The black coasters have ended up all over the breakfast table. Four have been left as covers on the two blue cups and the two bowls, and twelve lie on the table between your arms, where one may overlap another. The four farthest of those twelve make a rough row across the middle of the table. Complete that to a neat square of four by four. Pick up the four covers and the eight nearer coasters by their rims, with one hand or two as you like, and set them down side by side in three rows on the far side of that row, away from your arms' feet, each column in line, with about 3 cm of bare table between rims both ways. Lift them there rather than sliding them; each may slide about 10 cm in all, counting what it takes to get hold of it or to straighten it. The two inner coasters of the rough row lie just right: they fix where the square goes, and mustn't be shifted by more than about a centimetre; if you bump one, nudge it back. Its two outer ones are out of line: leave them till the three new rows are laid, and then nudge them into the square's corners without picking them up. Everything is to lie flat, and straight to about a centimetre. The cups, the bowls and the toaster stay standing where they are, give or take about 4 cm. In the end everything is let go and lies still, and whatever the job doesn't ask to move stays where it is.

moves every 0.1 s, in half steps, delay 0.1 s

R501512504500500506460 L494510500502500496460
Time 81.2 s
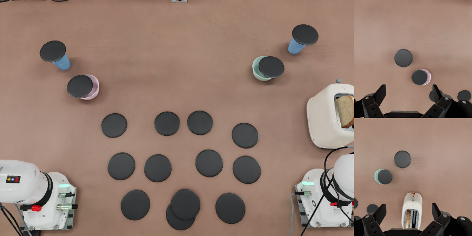C569 R659637409497600500600503504088e638590296 L369647418504600502600496507089e370592298

R501524510500500508460 L490520498500498492460
R502550520500500520460 L479544498503498480460
R504572530499500528467 L470564498506496472467
R506568530501500527483 L469562496508498473482
R509574533501500530491 L465568489506498472492
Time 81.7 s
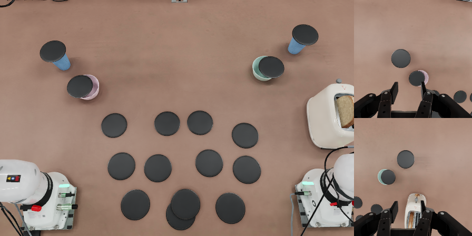C569 R659646412488599498599512503040e640591299 L365655419514599502599486510040e368592298

R503576535501500533500 L469566485509498469500
R500582538501500535500 L469568482509498466500
R502564531502500528500 L475552482509498475500
R503566533502500528500 L475552482511498473500
R501566535504500530500 L478554485511498471500
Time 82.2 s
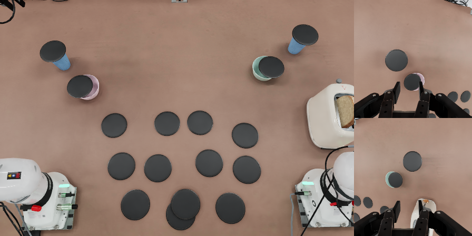C569 R660661417470595497595530503039e643594307 L359668418530595505594469512040e365592298

R500574538502500534500 L473562487512498466500
R503560533504502527500 L475550488509498475500
R506564536502502528500 L470556492509496475500
R505566537502502531500 L472562496509496472500
R503572541502500534500 L469572499511496468500
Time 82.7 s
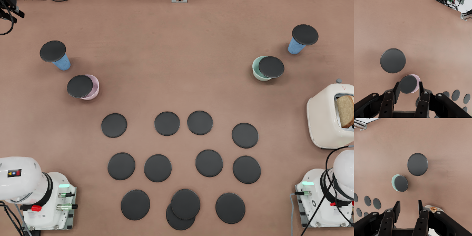C569 R660674421453588497588547502039e647598315 L355678415547588509587452514040e363592299

R506556536502500526500 L470560501509498475500
R508560540502500528500 L466564502509496475500
R505560543502500531500 L469562505511496473500
R502566545501498535500 L466568502511496468500
R505552537499498528500 L472556499509498475500
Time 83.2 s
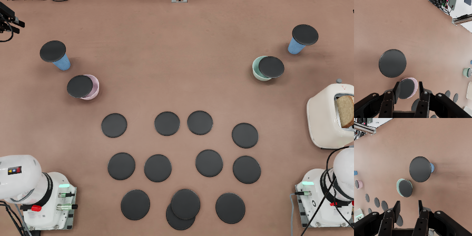C569 R661689426438578497579562501039e652605324 L349691415561578515577437514040e358595305

R506556541501498530500 L472558496508498473500
R503558544501498533500 L473558498508498470500
R502564548502498537500 L470562498509498466500
R503550541502498531500 L473548498509500472500
R506556541502498531500 L467552501508498470500
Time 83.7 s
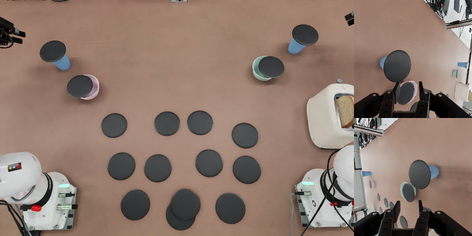C569 R662704431424565496565576499039e661619335 L342705413573565519563424515040e351601313

R506558544502498534500 L466552505509498469500
R504564548502500537500 L464560506509498466500
R506550541504500530500 L470548506509500472500
R503554541502500528500 L474552508508500473500
R499548537504498527500 L481548512509500475500
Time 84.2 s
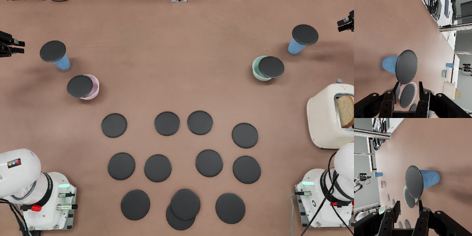C569 R662717436414551496551586498039e669636343 L337717412583552523549414515040e343610321

R493540537504498527500 L487542515510498476500
R495534532504498524500 L491536514510500479500
R494526528504500518500 L497528514509500483500
R492518524504500516500 L502520514509500486500
R490508521502500514500 L505512514507500487500
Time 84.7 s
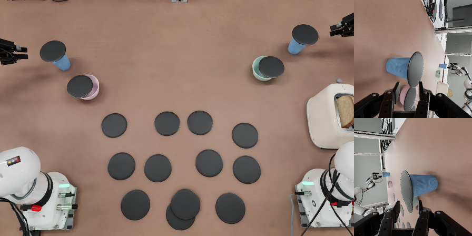C569 R660727439409542496542591499039e673649346 L336725413587543525541410514040e337618327

R488500517503500511500 L507506513509500489500
R490498515501502510500 L507504510507500490500
R493496513501502510500 L504502510509500492500
R491496511501502510500 L507502510509500492500
R490496512501502510500 L510502510507500493500
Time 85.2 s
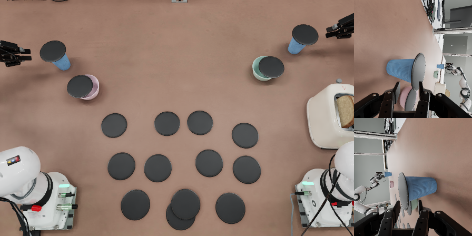C569 R659729440408540495540592499039e674653347 L337728414588541525538409513040e336620328

R490496512503502509500 L510500510507500493500
R493492513501502507500 L505496509507500493500
R497488511503502506500 L503494509507500496500
R498486513503502506500 L500492506507500496500
R498486513503502506500 L498490507507500496500
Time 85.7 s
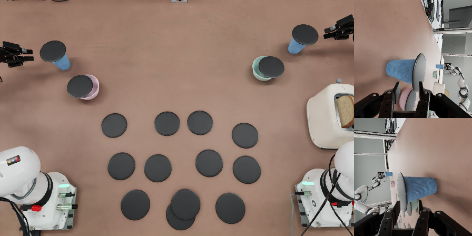C569 R657730440408539495539592499039e674655347 L338729414588539526537408513040e336621329

R498486513503502506500 L498490507507500496500
R500490508 L500492506504502496500
R501492504 L500496503
R501496501
hold
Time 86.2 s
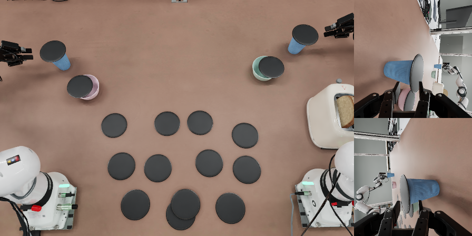C569 R658729441407537497537593500039e674655347 L338728415589537526536407511040e335622329

hold
hold
hold
hold
hold
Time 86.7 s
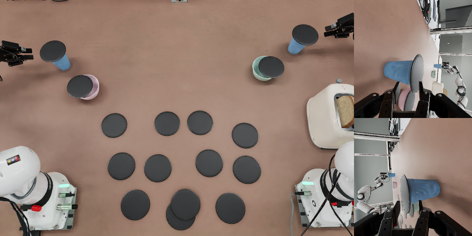C569 R657729441407536497536593500039e674656347 L338728415589537526535407511040e335622329

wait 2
R486504497 L516502502
R472506494 L530504505
R461510493 L539508509
R452512493 L545512510
R452508493 L545516510
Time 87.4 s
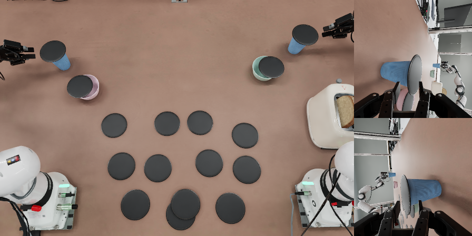C569 R654730441406535495535594499039e673656348 L342727416590535525534406510040e335622330

R454504492 L542516510498496504500
R462498489 L538514508500496506500
R469494488504502496500 L532512505498496507500
R478492488504502496500 L523508501498496507500
R486492488506502494500 L516504499498496507500
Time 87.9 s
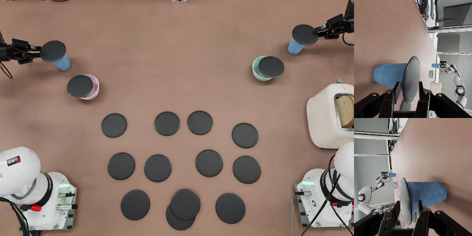C569 R647731442406535495535594497039e671653349 L348729418590535525533406510040e337622331

R492480488507502496500 L509488497498496507500
R495468489507500496500 L507474496500496506500
R495460489507500496460 L506462494498496507460
R495456489506500497460 L507454493497496506460
R495464486504500496460 L507462490497496506460
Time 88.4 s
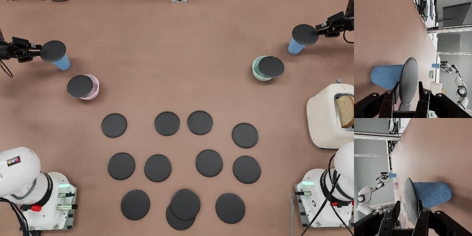C569 R647726442407536496536593498016e670649348 L348725420590535526534406508017e338620330

R493472484503500497476 L509470489496496504475
R493478484501500499492 L510478488493496504491
R495482483 L510482488493496504500
R496468484 L507468487491496503500
R499452484 L505454487491498503500
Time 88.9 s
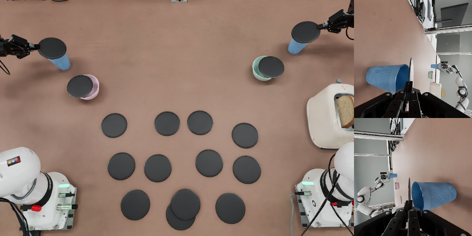C569 R647723443407536496536593499004e670646347 L348722420590535526534406507004e339618328

R500434483 L503438486491498503496
R502424484 L503428483493498504496
R503440483 L502444479493498504496
R502462482 L503464475493498504496
R499482482 L505484473491500503496
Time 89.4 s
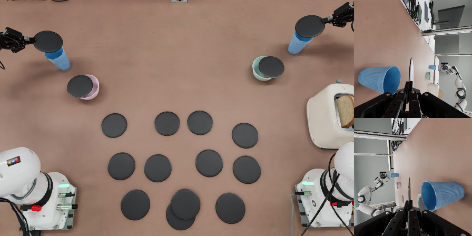C569 R648713443407537496537593500004e669642346 L348711421589535528534406507004e341614325

R498494480 L505496473491500503496
R496496482 L505500476491500503496
R498494483 L503500477491500503496
R498492486 L503498480491500503496
R498496486 L503496486494500503496
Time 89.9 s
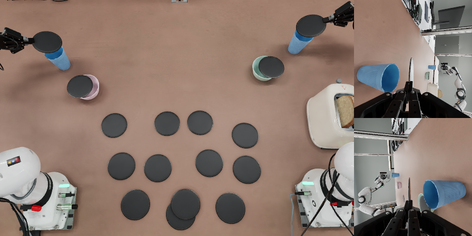C569 R647712442407536496536593499004e669640345 L348712419589535527534406509004e341613324

R497502489 L504496493
R497508494 L504498499
R499512499
R501510501 L500506503
R501508504 L497508503
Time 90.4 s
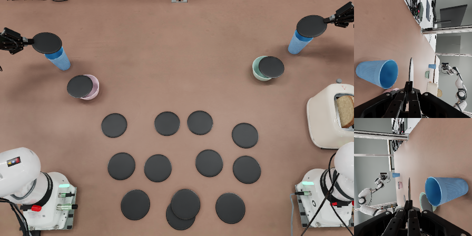C569 R647712440407536496536593498004e669637344 L349710417589536526535407511004e342611323

R501504504 L496506504
R501502504 L496506504
R501502504 L496506504
R501502504 L498506504
R501502504 L498504504
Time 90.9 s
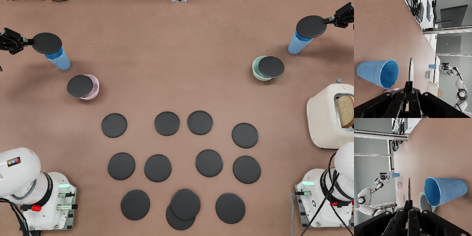C569 R647712440407536497536593499004e669637344 L348711417589537527535407511004e342611323

R501502504 L500504503
R501502504 L500504503
R501502504
hold
R500504503
R500506500
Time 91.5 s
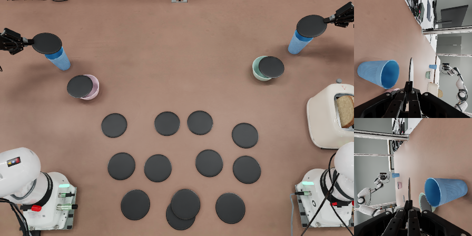C569 R647711441407537497537593499004e669637344 L348711417589537527535407511004e342611323

R500506500
R500504500
L500498503
L498498504
L498498504
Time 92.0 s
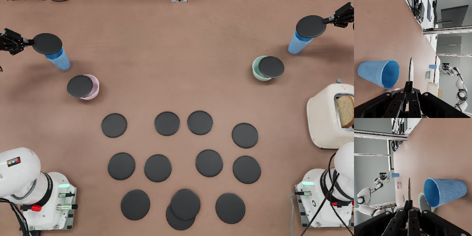C569 R647712441407537497537593499004e669638345 L348711417589537527535407511004e342611323

hold
hold
hold
hold
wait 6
R490502501 L511500503
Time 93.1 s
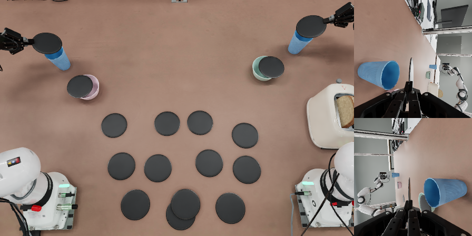C569 R647712441407537496537593500004e668638345 L348711418589537526535407511004e343612323

R477504502500502497496 L522502506500498503496
R449512507 L548508515500496503496
R423518512500504494496 L569514523500492506496
R425516511500504494496 L569512520498492504496
R416510511502506493496 L579510519498488504496
R412504509503506494496 L582504519498486504496
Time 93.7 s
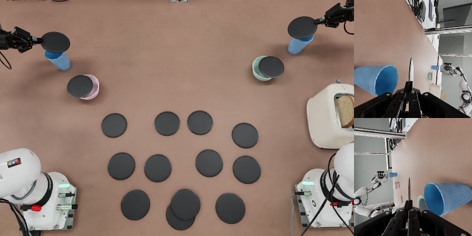C569 R637716443408540495540592500004e664637346 L358715423588539527538408511004e345611324

R406500509503508494496 L587500519497484506496
R426496504503508497496 L569494509498488504496
R424498501502508496496 L571494507496486504496
R421498504502508496496 L570496510496486504496
R411500505503508494496 L579500516496484504496
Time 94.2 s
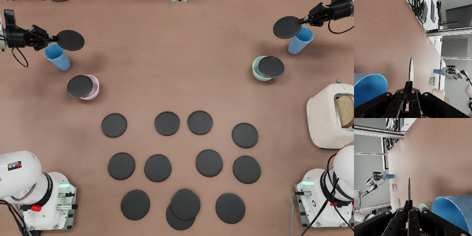C569 R623718446410543496543590501004e657634347 L371718428585543530541410512004e351609325

R425498502502508496496 L565498510494486503496
R421498501502508496496 L569498509494486503496
R419496502502508496496 L572500512494484503496
R411496505500508494496 L579500516494482503496
R429494501500508494496 L563498509494484503496
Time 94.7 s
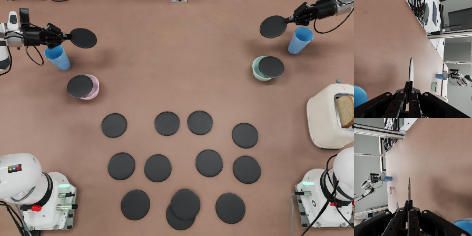C569 R608720449411546497546589501004e651631348 L384721433582545534543411514004e357608325

R424494501500508494496 L566498509494486503496
R421492501502508496496 L568498510493484504496
R412492503502508496496 L575500515493484504496
R431492500502508496496 L561498509494486503496
R426496501500508494496 L565500507494486503496
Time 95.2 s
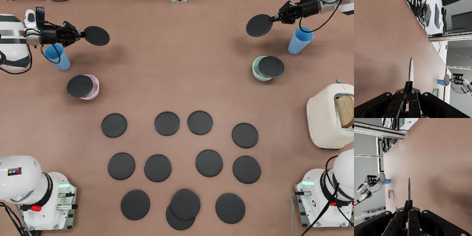C569 R593721451412548499548588502004e644630348 L398723437579548538545412517004e362608326

R424498501502508493496 L566502512494484503496
R412500503502508493496 L576506516493484504496
R432498498500508494496 L559506510493486504496
R431508500500506494496 L563508511493486504496
R432516501500508494496 L565510519494484503496
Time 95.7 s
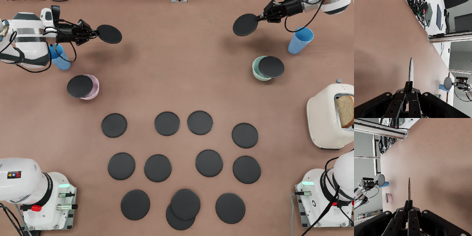C569 R578722454415552500552585501004e637629348 L412725440575551541547414520004e368608327

R422526505500508494496 L573514527494484503496
R439522503502508496496 L557512523493486501496
R440536504502506496496 L563516528493488501496
R446546507502506496496 L567518533494486503496
R445556511500506497496 L575520539494484503496
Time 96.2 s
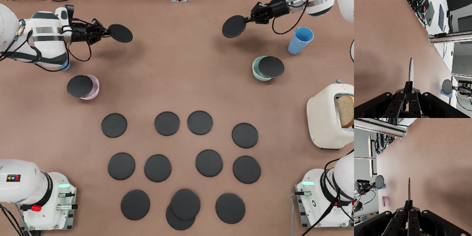C569 R567727454417555501555583502004e632631349 L423726443572554544549416522004e374610329

R450562512500506497496 L580528537494484503496
R459560515501506499496 L574534534494484503496
R470554518501506499496 L560536531494486503496
R480538516501506501496 L540530525496488501496
R488526517503506503496 L525530520496488498496
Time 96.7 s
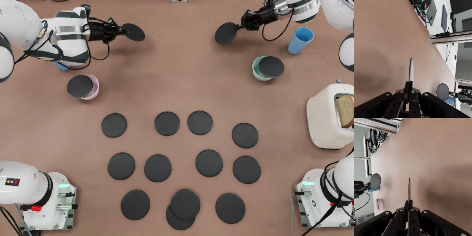C569 R561738454418558501558582500004e629636351 L437732448568556547550418526004e380615333

R491516517503506503496 L514530517496488498496
R494512514504506502496 L508528514497490500496
R493510513504504502496 L508526512499492501496
R493510510 L510524510499492501496
R493508510 L508516509500494500496
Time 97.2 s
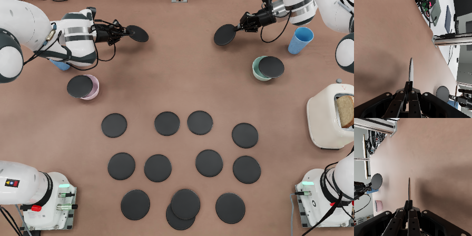C569 R561740454418558502558582500004e628638352 L439736449567557548549418529004e381618336

R493506510 L506516506
R493506510 L501518504
R493504510 L501520504
R493504510 L501516504
R491502508 L501510504
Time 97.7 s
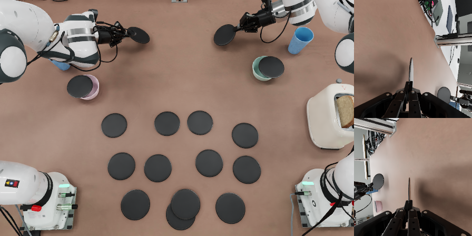C569 R560740455418558503558582499004e628638352 L439739450567557548549418529004e382620337

R494502506 L500504506
L501502504
L500500503
R504498502
R503498500
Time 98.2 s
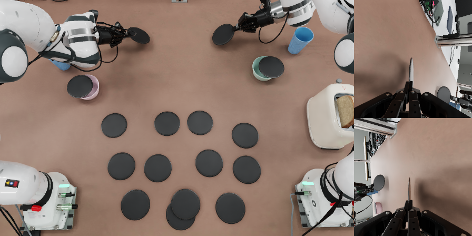C569 R559741456418557504557582500004e628639353 L439740450567556549548418529004e382621338

hold
hold
hold
hold
hold
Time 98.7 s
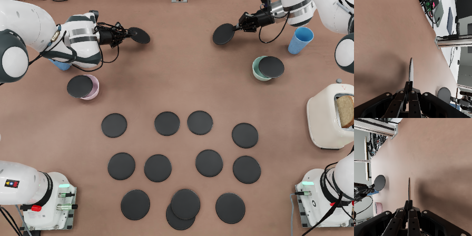C569 R559741456418557504557582500004e628639353 L439740450566557549549418530004e382621338

hold
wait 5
R501512499 L501512501
R501526499 L500526500
R501532499 L500532500
R501532501 L501532501
